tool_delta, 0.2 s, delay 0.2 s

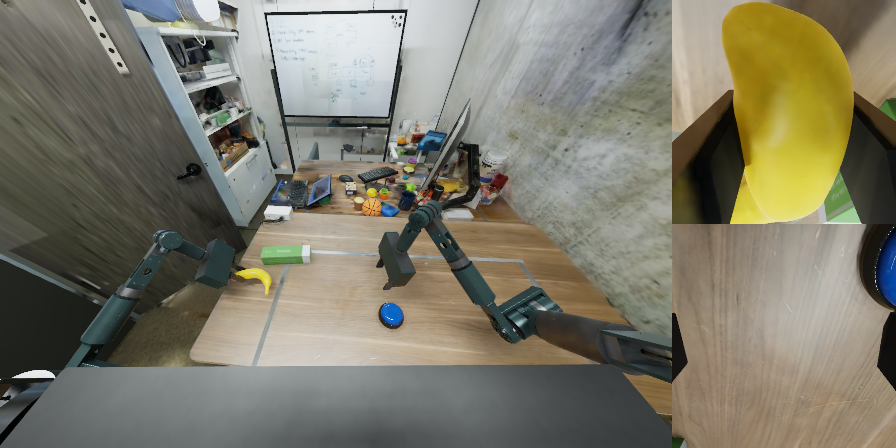R 165 608 348, -14 99 1, 12 3 -99, 80. L -369 655 381, 46 88 9, -19 0 98, 32. Base. Camera 721, -1 70 71, 100 1 0

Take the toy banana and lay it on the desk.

R528592530492499466501 L500500500500500500468 B500500500
